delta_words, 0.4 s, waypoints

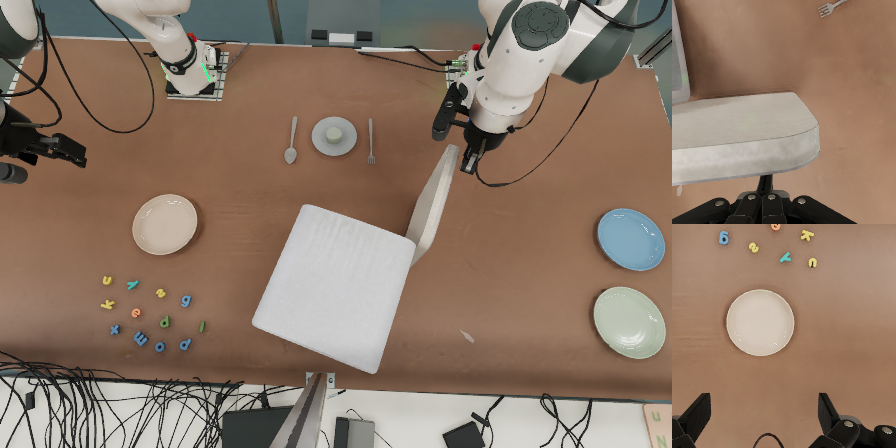R -545 597 327, -8 99 9, -100 -8 3, 89. L 294 681 364, 7 100 -5, 43 1 90, 0. Camera 1030, 0 95 32, 100 0 0

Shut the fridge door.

L left 74 down 1 away 16 tipaway 2 ccw 11 tipleft 4 open 1
